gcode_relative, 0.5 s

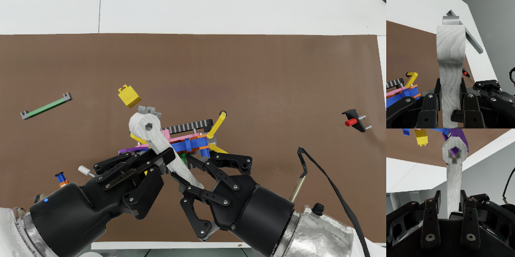R 433 13 414, 43 77 -48, -73 61 31, 36. L 458 47 438, 54 -70 -48, -27 -68 69, 25. Camera 462 0 748, 11 0 -99, 0 -100 0

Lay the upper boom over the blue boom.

T1 G91 G1 X-19.3 Y-55.5 Z22.1 A-5.8 B-1.4 C3.9 S35.5
T2 G91 G1 X0.2 Y0.1 Z-0.5 A-0.4 B0.5 C0.2 S0.0
